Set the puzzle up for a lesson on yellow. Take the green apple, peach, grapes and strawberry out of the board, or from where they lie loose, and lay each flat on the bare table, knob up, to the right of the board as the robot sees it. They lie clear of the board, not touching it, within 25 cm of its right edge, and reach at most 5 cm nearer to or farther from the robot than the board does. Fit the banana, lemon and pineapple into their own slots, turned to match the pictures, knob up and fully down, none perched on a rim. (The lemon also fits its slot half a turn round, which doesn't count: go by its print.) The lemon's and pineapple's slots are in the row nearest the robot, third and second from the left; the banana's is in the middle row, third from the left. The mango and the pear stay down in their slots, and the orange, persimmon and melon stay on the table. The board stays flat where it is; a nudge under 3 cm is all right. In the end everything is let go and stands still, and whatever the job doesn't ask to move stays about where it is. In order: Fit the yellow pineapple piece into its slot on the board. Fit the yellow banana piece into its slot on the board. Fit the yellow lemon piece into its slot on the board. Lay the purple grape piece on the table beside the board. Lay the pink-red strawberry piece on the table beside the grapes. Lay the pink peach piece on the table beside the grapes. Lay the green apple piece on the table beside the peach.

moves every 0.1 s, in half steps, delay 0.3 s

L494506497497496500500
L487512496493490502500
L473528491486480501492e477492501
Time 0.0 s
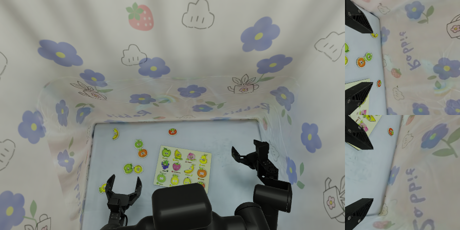C566 R581771338475558577595501530108e582758214 L444768302509526596600502491109e438717162

L461538489480470501491e473496502
L454556482470462497483
L443562479466452493487
L434562483468448490481e536562523
L433562484468446487487e534586540
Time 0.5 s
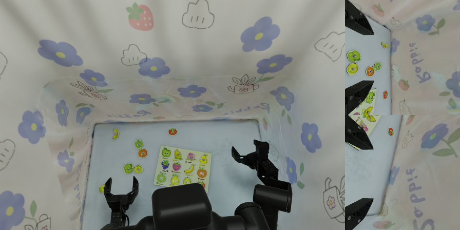C566 R581771338475558577595501530108e582758214 L435778298487542590599502513099e439720163

L430564487468448484481
L427560490472446480486
L422558490477444478481e489600582
L419560490478446480487e471586585
L432552491482456481486
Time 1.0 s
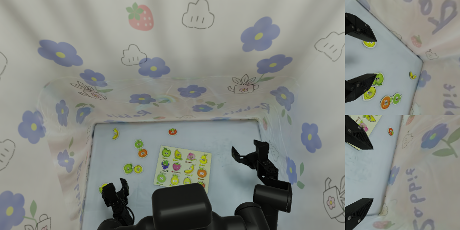C566 R581771338475558577595501530108e582758214 L420796291460569560584501554076e449735171

L445544495489464482491
L462530497494474486492e476524535
L474518498496484493500e464510515
L487508499497494497500
L497504500
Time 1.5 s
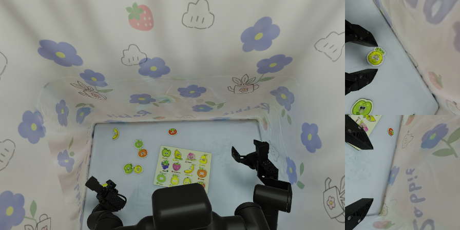C566 R581771338475558577595501530108e582758214 L404811287458586528554499584055e446753188

hold
hold
hold
hold
L497504503
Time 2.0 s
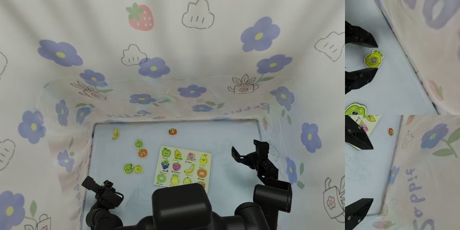C566 R581771338475558577595501530108e582758214 L402812287458587526551500586053e442754190

L499510504
L497520509501500501495e464492494
L499528510501500501495e450490495
L500532503497502500479
L501528501499502499481
L499516504500500500478e465490497
L501510501500500500487e455486496
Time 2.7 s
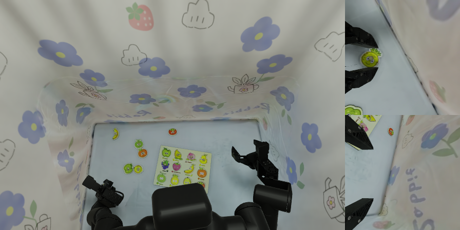C566 R581771338475558577595501530108e582758214 L401816289457587526551499586047e437753189

L503508497499502501470
L504506496499502499475
L501502499500500500485
L501502499500500500490
L503502497500500500490
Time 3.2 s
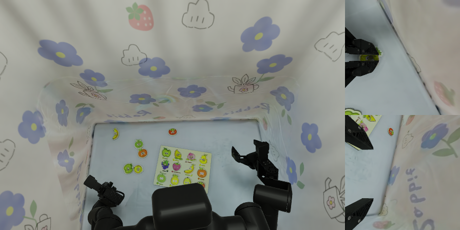C566 R581771338475558577595501530108e582758214 L401819289457587526551500586013e431751189

L503502497499500499490
L503492497
L501484499
L500462500503502503490
L501446499504504504490e464474480
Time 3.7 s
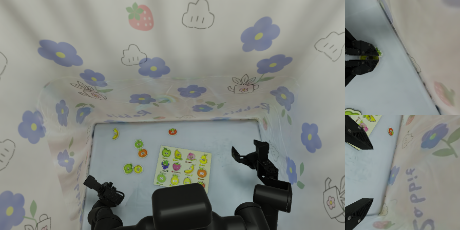C566 R581771338475558577595501530108e582758214 L402819289458587525552500586011e429750189

L512444492512514508490e462450456
L524450486517522511490
L539466473519528512490
L540474474522530515490
L551482468523534513490e493398431
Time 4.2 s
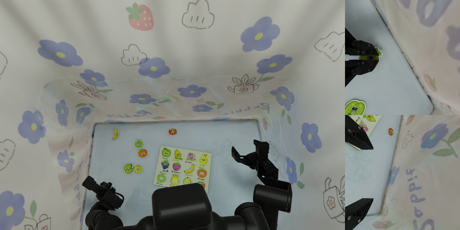C566 R581771338475558577595501530108e582758214 L403809289456583534557496582011e426744183

L557484468525538515490e487398444
L567488469523542516490
L574494473523542516490
L586496487523542519490
L595498498525542520490
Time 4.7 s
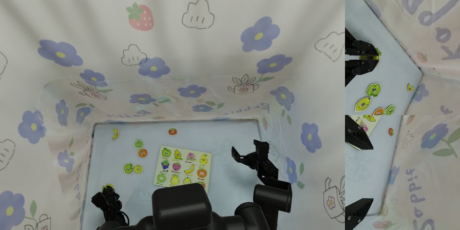C566 R581771338475558577595501530108e582758214 L414800286461563567581489558011e426724167

L613504520523542519490
L623510538523540519490
L632512557519538515490
L634518564512536514490
L630516569503538511490
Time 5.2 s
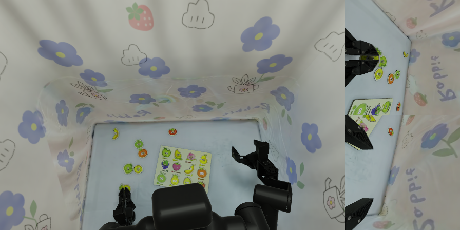C566 R581771338475558577595501530108e582758214 L439798286482540590598498520011e426722166

L626518568496540510490
L608508557492542512490
L595506545486544512490
L576502530483546512490
L563496523482546513490
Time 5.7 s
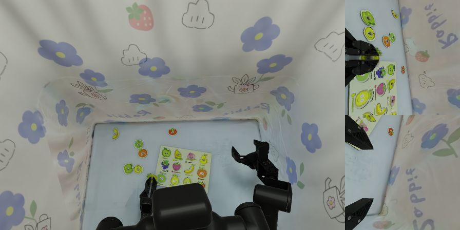C566 R581771338475558577595501530108e582758214 L472805300511538592598509484011e427738177

L551494515479544513490
L547488511478544512490
L541488506475546512490
L537486504475544512490
L531490505478542512490
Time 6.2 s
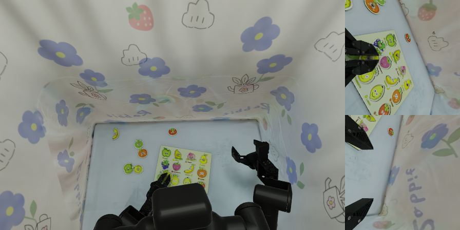C566 R581771338475558577595501530108e582758214 L492809303543561566579510439011e419749195

L531496502478540512490
L524512501479534513490
L520524502481530512490
L510526504488520508490
L502518510497508503490
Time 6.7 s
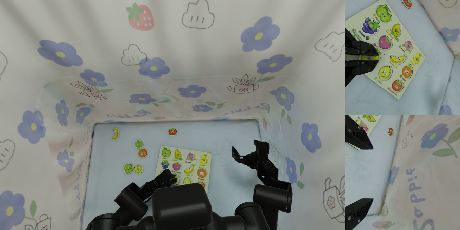C566 R581771338475558577595501530108e582758214 L500811300554578533553499415011e413757219

L500510503
hold
hold
hold
L497500500
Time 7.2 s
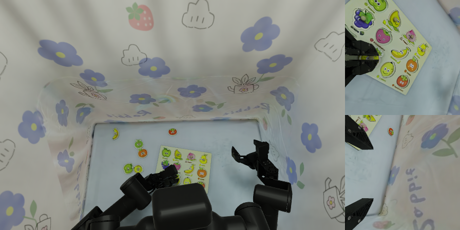C566 R581771338475558577595501530108e582758214 L502815300554582520543494410011e412758233

L494502500
L494504500499498501490
L496506499
L497506500
L499508501
L499508501
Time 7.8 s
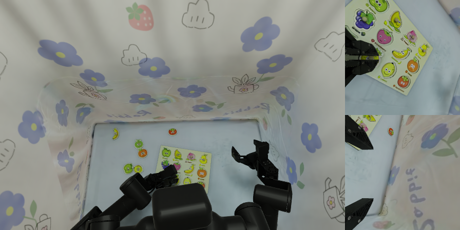C566 R581771338475558577595501530108e582758214 L501816300553582520543494410011e412758232

L499506499
L497504500
L493504502
L493504502
L494502500
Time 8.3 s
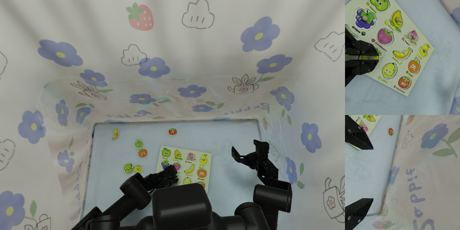C566 R581771338475558577595501530108e582758214 L501817300553582520543493410011e412758232

L497502500500500500520
L497502500501500501520
L497500500501500501516
L499500499500500500507
hold
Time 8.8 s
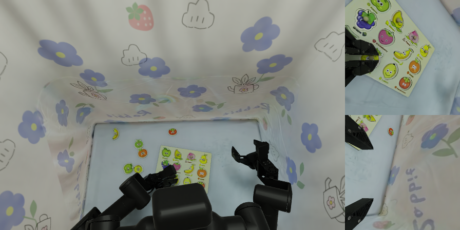C566 R581771338475558577595501530108e582758214 L500818300553582520543494410024e411758232

hold
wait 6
L500494500
L500488500
L495474506500496500513
L488462513503494500513
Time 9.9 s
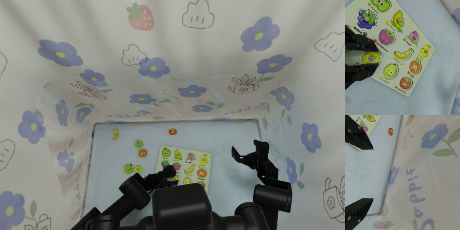C566 R581771338475558577595501530108e582758214 L500817300553582520543494410030e411758232

L473458529504488498517
L457462537501482499511
L431476551503472500508
L419486564504464498500
L404496571503458500500
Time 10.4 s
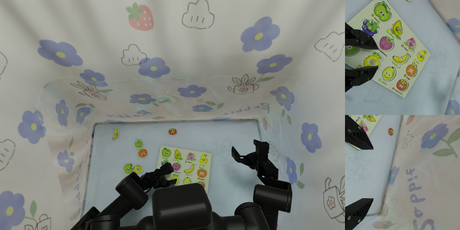C566 R581771338475558577595501530108e582758214 L494810304551582525551494414048e411758230

L395500575501456499500
L391504576503456500500
L390504578503456500500
L394502576503456500500
L392502578503454500500
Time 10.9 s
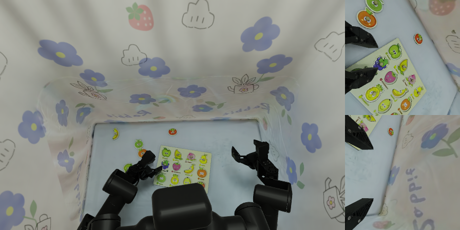C566 R581771338475558577595501530108e582758214 L470807322540581544577496436051e415759226

L394498579506456500500
L393498580506456500500
L393498580504456501500
L393498580503456500500
L398502577503458500500
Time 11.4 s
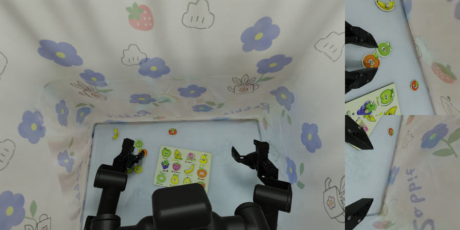C566 R581771338475558577595501530108e582758214 L443808341520579558596498470051e425763230

L401506574504458501500
L422512564504466501500
L437516550503472500500
L459514533500482500500
L475508521500490500500
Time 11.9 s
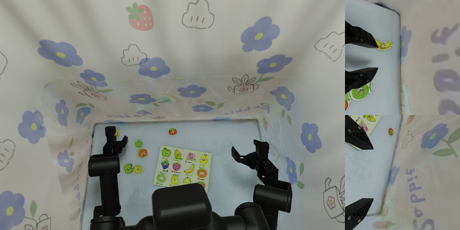C566 R581771338475558577595501530108e582758214 L418810360496577564600500506051e434765243

L489502512
L496500504e490498502
Le489498500
hold
hold
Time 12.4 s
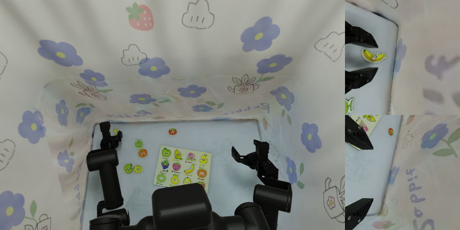C566 R581771338475558577595501530108e582758214 L412811364491577564599499515051e436764249

hold
hold
hold
hold
hold
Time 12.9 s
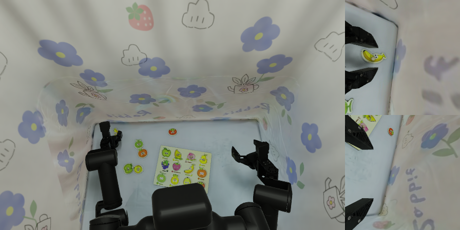C566 R581771338475558577595501530108e582758214 L412811364490577563599500515051e435764249

hold
L500506503
L500512506
L500520508
L502528513
L500530511500500500479e480496501
L500526508500500500479e474496498
L493518502499500501476
L500512500500500500486
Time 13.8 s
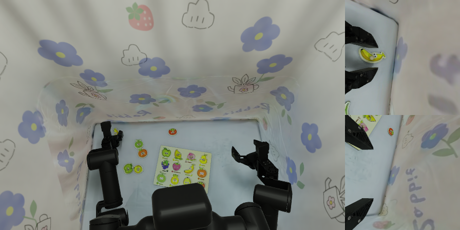C566 R581771338475558577595501530108e582758214 L412816367491577564599499515049e435764250

L499502501500500500470
L499502499500500500475e489498498
L499502499500500500485e489498498
L496502499499500501490
L499502499500500500490
